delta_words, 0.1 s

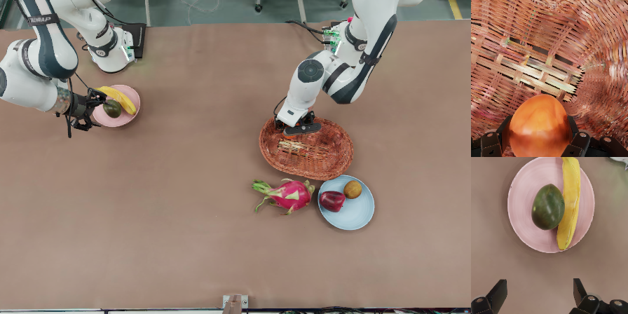R -487 891 498, 30 92 24, 52 -37 77, 77. L 187 993 485, 0 100 0, -99 0 -17, 64. Camera 1045, -2 94 35, 100 2 0

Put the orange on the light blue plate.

R right 26 up 14 near 2 tipnear 4 ccw 5 tipright 3 close 27 L right 4 up 45 near 6 tipaway 0 close 40
